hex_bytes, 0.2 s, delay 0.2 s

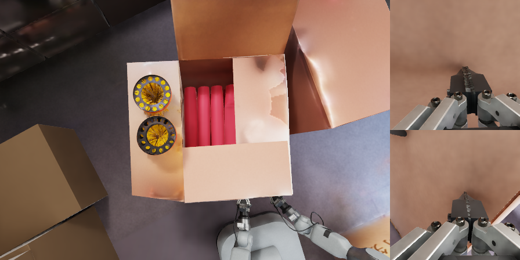R 445 1395 -245, -59 37 72, 64 -32 70, 0. L 311 1387 -254, 10 36 93, 92 -39 5, 0. Camera 1794, 0 100 8, 100 0 0

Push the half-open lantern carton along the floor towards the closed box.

7FF7F7802800800800FFF8048047FE800800800FFF
